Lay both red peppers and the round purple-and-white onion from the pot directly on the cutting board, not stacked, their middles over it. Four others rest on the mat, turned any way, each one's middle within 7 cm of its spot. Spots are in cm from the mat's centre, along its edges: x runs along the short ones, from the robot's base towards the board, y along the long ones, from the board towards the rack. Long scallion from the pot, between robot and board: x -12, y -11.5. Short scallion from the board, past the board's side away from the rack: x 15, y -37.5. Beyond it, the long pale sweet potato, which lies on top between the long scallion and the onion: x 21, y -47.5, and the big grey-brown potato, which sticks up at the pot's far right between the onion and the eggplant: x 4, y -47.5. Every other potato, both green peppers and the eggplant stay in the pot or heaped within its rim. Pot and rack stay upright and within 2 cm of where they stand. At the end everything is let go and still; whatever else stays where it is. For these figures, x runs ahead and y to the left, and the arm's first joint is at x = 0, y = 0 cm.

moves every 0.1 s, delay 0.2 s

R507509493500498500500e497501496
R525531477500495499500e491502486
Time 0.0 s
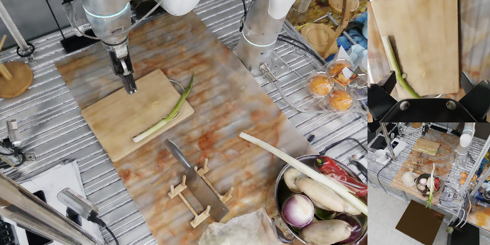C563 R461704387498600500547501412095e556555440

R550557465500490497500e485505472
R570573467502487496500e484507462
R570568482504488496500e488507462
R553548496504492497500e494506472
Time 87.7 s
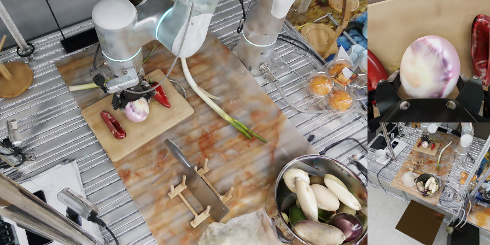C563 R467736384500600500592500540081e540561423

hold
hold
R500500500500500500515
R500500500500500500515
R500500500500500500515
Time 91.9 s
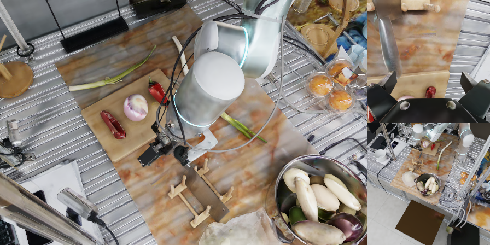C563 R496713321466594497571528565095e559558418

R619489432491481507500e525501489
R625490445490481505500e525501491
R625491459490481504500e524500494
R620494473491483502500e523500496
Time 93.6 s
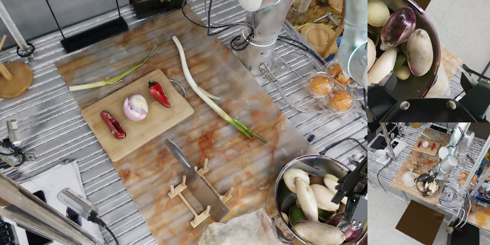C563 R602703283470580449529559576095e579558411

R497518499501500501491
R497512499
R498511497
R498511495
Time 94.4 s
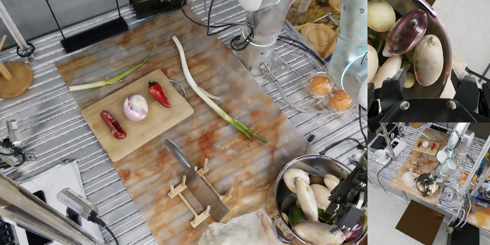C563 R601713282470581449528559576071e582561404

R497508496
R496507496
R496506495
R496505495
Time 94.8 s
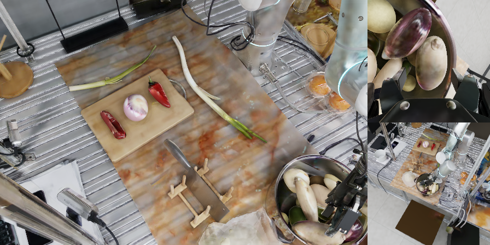C563 R601717281470581449528558576071e582563401

R496505496
R497504496
R497505496
R497504496
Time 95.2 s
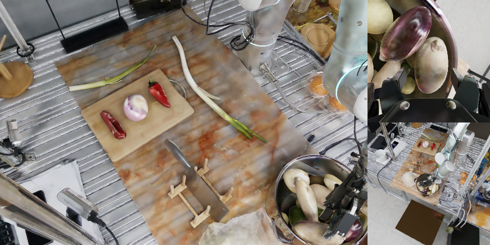C563 R600718280470581449528558576071e583563399

R497503497
R497502497
R498502497
R498503497
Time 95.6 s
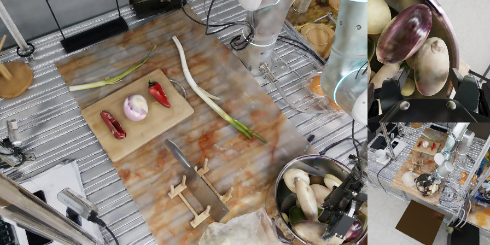C563 R599720279470581449528558576071e583564398

R498503498
R497503498
R498502498
R498502497
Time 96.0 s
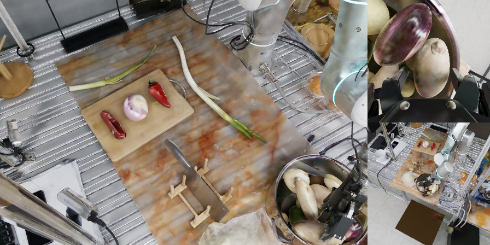C563 R599721278470581449528558576071e583565397

R498503497
R498503497
R497503497
R497503497
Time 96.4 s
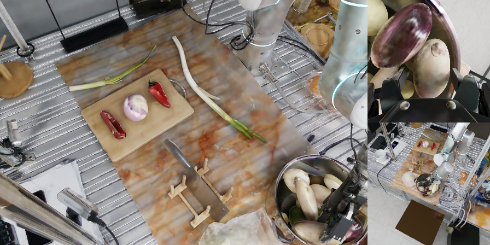C563 R599722278470581449528558576071e584565396

R498502498
R498501499
hold
hold
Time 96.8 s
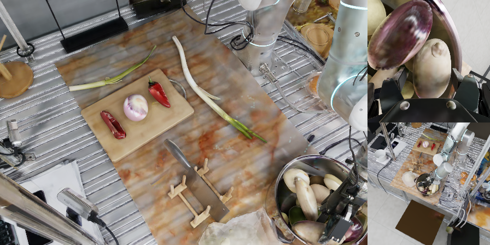C563 R598722277469581449528558576071e584566395

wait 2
R499500499500500500460
R500500499500500500460
R500500500500500500460
R500501501500500500460
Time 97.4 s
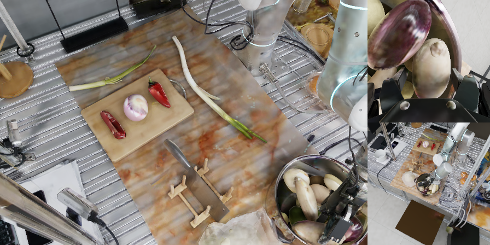C563 R598722276469580449528559576058e584566395

R501501501500500500460
R501501501500500500460
hold
hold
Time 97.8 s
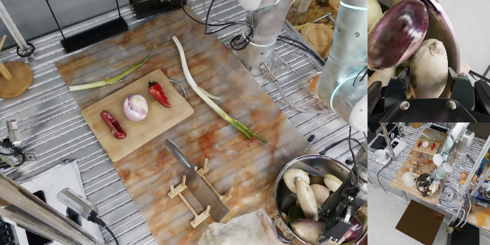C563 R598722276469580449528559576058e584566395

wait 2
R500495501
R499489501
R500484501
R503480499
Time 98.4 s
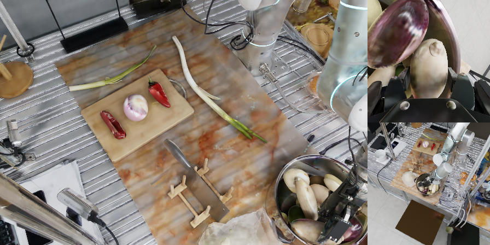C563 R597721277469581450528558576058e583565396

R503485499
R504486499
R503485500
R503481499
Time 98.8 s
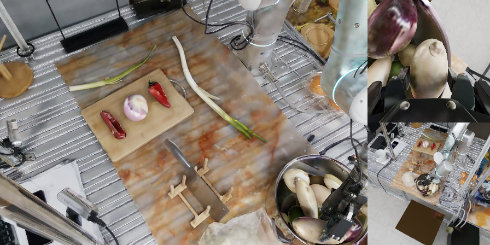C563 R597716277469581450528558576058e582563400

R504480499
R503480499
R503481499
R503484499
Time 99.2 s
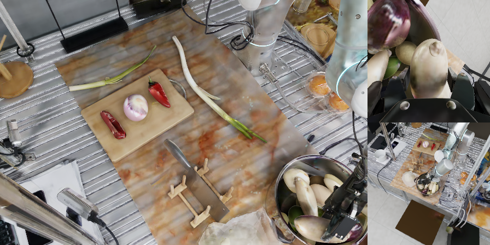C563 R596710277469581450528558576058e581561403

R504484499
R504482499
R504480499
R505479498
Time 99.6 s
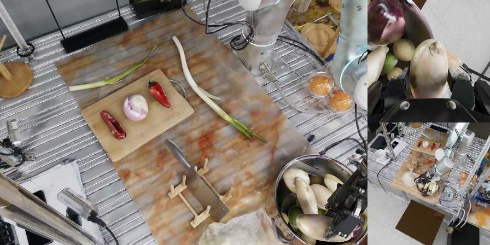C563 R596706278469581450528558576058e580560407

R504481498
R505481497
R504480498
R505483498
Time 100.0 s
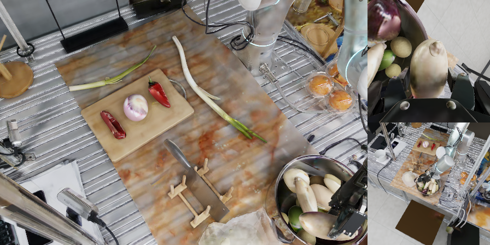C563 R596700278469581450528558576058e578559410

R505488497
R504494498
R502496499
R502496499
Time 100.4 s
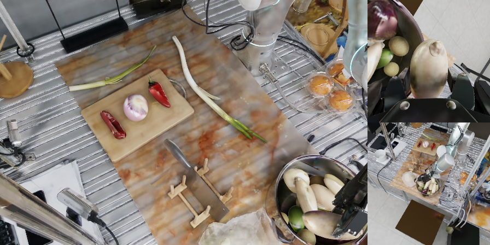C563 R597697277469581450528558576058e578558412

R502496499
R502496499
R502497499
R502498499
R502498499
R502498499
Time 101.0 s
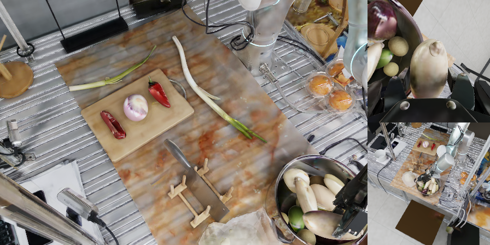C563 R597696277469580449528559576058e577558413

R502498499
R501498499
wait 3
R492499500500501500490e498500501
R468498499501506500490e494499502
R432498501502512501490e488498504
R396497506503518502490e483498507
R370496518504523502490e479497511
R351497536505528502490e477497514
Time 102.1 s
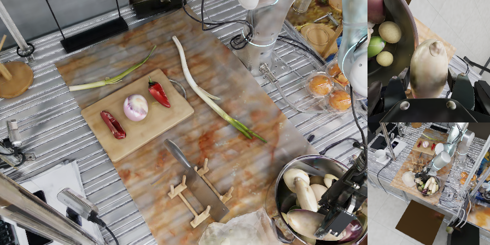C563 R575695278462581456537557573058e573557415

R341498556506531501490e476496518
R402499540503519500490e485498512
R403499554504520500490e487498515
R387501583507526499490e485497520
